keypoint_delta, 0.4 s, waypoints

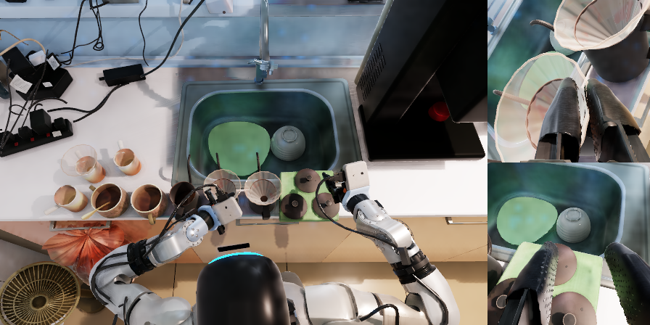R 207 703 308, -23 48 85, 97 1 25, 39. L -51 754 266, 54 52 67, 46 49 -75, 7. Camera 862, -3 90 44, 100 3 0

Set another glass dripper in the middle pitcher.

R500500500495500499504501501 L501501499507507487493492511
